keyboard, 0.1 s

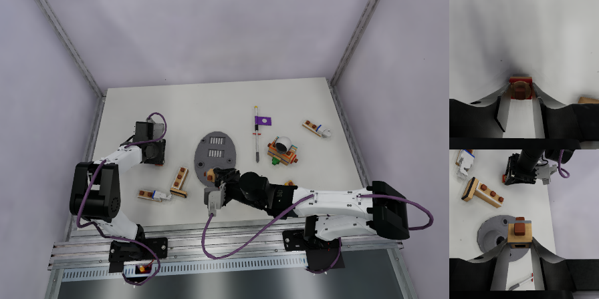R -38 779 357, -84 30 46, 6 -78 62, 31. L -279 952 511, 7 86 50, 99 -2 -11, 31. Camera 974, -1 86 51, 100 1 0

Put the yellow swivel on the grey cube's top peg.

R> x31 L> x31
